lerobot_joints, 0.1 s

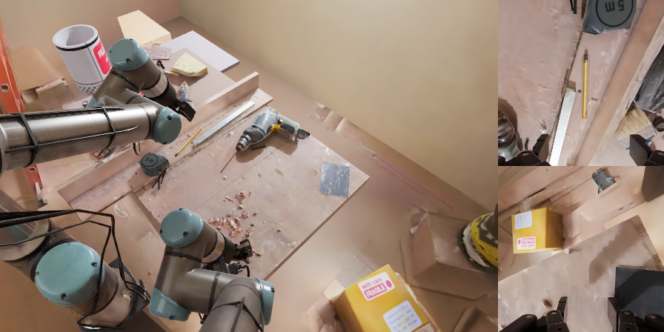R joints 126 -81 138 -158 -108 -31, 307 63 22, 32 -14 -94, -86 39 -35, 48. L joints 105 -92 125 -147 -87 -1, 460 503 168, 38 15 -91, -29 96 3, 87. Camera 122 -180 852, 41 44 -79, 73 -68 0
{"right_j1.pos": 126.4, "right_j2.pos": -81.4, "right_j3.pos": 138.4, "right_j4.pos": -157.6, "right_j5.pos": -107.6, "right_j6.pos": -30.6, "right_grip.pos": 55, "left_j1.pos": 105.0, "left_j2.pos": -91.6, "left_j3.pos": 124.7, "left_j4.pos": -146.8, "left_j5.pos": -87.4, "left_j6.pos": -1.0, "left_grip.pos": 99}

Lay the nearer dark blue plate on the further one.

{"right_j1.pos": 127.9, "right_j2.pos": -82.2, "right_j3.pos": 138.2, "right_j4.pos": -156.0, "right_j5.pos": -107.7, "right_j6.pos": -29.2, "right_grip.pos": 55, "left_j1.pos": 105.0, "left_j2.pos": -91.6, "left_j3.pos": 124.7, "left_j4.pos": -146.8, "left_j5.pos": -87.4, "left_j6.pos": -1.0, "left_grip.pos": 100}
